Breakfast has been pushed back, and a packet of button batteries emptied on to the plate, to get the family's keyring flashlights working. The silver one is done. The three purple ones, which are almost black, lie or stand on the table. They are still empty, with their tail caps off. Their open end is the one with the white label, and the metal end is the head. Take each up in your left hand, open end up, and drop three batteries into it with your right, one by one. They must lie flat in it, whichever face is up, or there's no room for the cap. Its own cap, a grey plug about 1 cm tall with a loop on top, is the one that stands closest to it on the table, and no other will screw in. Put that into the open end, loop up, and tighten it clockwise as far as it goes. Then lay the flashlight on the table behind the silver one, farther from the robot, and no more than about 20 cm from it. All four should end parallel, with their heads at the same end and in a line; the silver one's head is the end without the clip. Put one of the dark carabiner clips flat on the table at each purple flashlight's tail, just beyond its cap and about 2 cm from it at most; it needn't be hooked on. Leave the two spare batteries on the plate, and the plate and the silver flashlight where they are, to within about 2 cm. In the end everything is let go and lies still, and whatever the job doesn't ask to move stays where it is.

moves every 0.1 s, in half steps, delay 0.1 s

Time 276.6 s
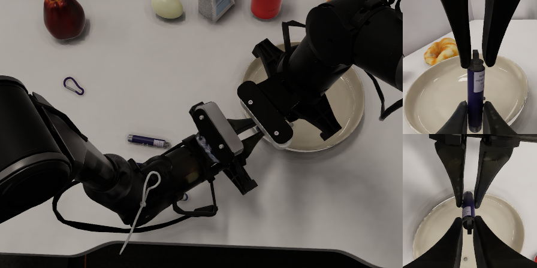C566 R524648329481598509440481578008 L522660330579525556553518417011

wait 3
R500498500
R500498500500500500495
R500498500500500500495
R498498502
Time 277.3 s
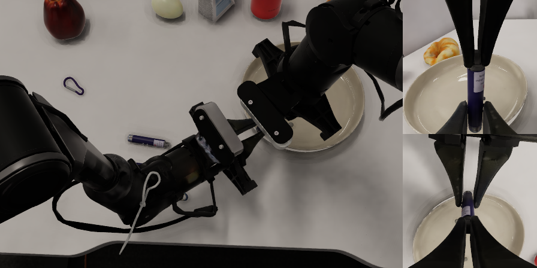C566 R524648329481598509440481578003 L522660330579525556553518417011

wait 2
R498500502492544504498
R498500502482586509498
R498500502477618513498
R498500502475630513498
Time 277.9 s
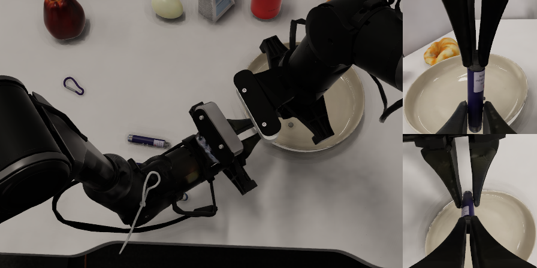C566 R524648329481598509471486595003 L522660330579525556553518417011

R498500504475632513498
R500500502473634514498
R500500502473632514498
R500500502473634514498
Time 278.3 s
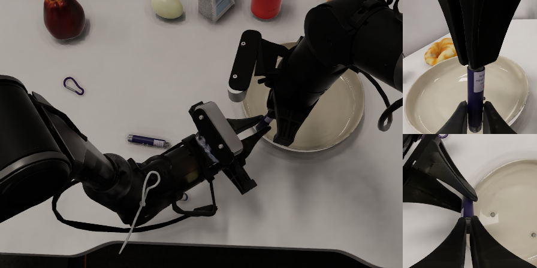C566 R524648329481598509543500590003 L522660330579525556553518417011

R500498502475634515498
R500498504475634515498
R500498502475634515498
R502500500473634514498
